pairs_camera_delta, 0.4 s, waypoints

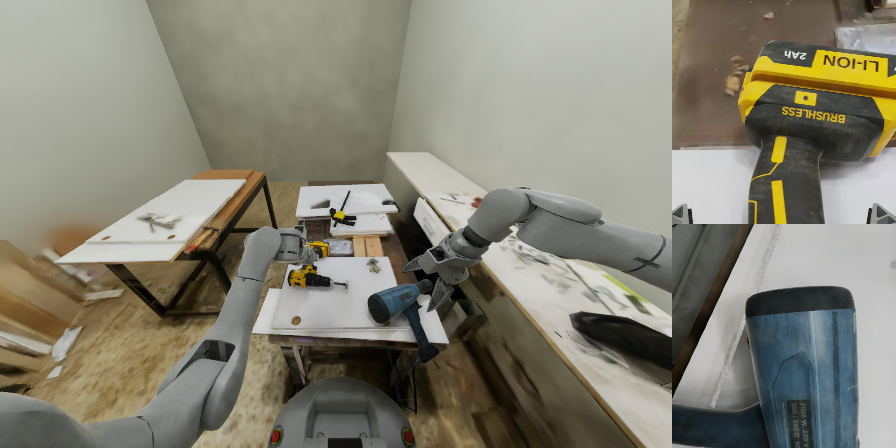R 250 200 581, -24 70 67, -34 -71 62, 119. L -129 151 814, -1 29 96, 100 0 1, 86. Base. Camera 704, 0 -81 -59

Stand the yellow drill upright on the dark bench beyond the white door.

R: position x=+0 y=+0 z=+0 | L: position x=+0 y=+17 z=+46 rotation rx=-1.1 ry=-0.5 rz=-0.4 grip=+2 | base forward=+0 left=+0 turn_left=+0.0
